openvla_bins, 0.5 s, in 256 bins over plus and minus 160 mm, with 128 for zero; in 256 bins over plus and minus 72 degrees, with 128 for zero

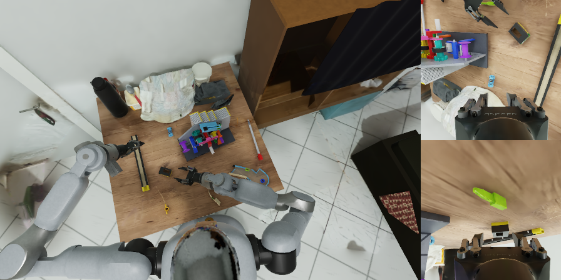R -178 181 1244, -82 -7 57, -35 85 -39, 55. L -327 27 1075, 31 -13 94, -79 53 33, 36. Camera 1264, -1 -36 -93

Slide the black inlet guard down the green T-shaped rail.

117 129 129 133 128 124 141 128 128 128 128 128 128 91
